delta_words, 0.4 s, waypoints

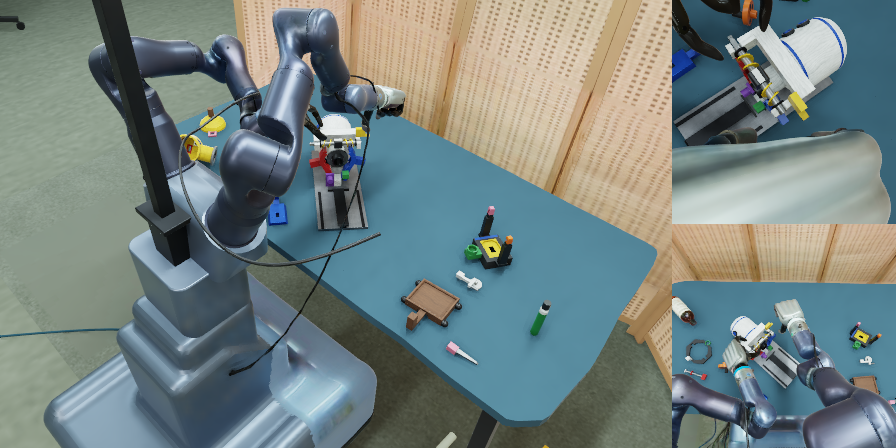R 108 769 1191, -33 90 29, 51 -8 86, 51, tips -12 85 128, -27 127 150, -30 77 98, -43 78 81, -58 81 72. L -26 811 1209, 77 64 10, -14 1 99, 60, tips -1 82 130, 14 130 150, 17 78 90, 32 83 76, 51 85 69. Camera 994, 1 69 72, 100 -1 0

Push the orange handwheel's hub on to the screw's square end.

R left 30 down 23 away 22 tipnear 2 cw 2 tipleft 1 open 5t500501499i500499500r500500500 L left 66 down 7 away 13 tipnear 5 ccw 6 tipright 5 open 6t500500500i500499500
